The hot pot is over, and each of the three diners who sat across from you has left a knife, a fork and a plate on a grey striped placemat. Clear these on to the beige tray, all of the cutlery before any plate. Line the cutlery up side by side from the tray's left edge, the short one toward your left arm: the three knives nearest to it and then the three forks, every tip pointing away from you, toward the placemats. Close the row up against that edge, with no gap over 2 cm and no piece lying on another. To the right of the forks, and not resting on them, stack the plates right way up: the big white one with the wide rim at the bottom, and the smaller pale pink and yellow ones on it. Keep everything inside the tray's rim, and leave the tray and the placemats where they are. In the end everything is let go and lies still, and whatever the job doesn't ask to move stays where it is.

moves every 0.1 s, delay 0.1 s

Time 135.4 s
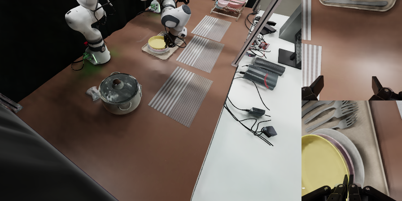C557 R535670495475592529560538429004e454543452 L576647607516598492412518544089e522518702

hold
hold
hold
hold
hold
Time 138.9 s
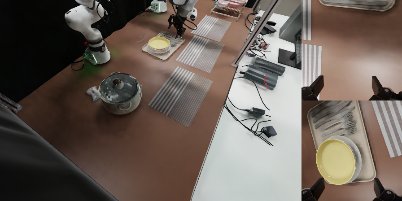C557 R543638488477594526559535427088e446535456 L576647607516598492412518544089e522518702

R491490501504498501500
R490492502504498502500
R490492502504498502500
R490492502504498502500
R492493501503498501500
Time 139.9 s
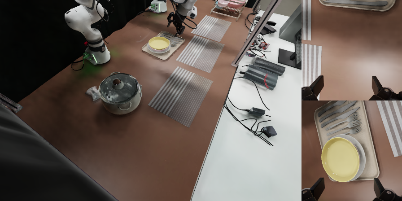C557 R541635489475592529559538429088e444534455 L576647607516598492412518544089e522518702

R499502500
hold
hold
hold
hold
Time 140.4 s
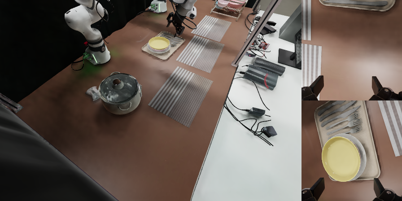C557 R540635489475592529559538429088e444534455 L576647607516598492412518544089e522518702

hold
hold
hold
hold
hold
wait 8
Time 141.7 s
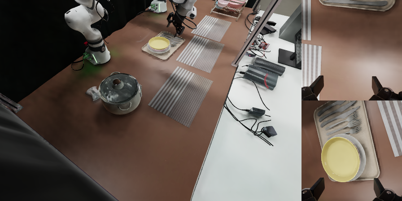C557 R540635489475592529559538429088e444534456 L576647607516598492412518544089e522518702

done
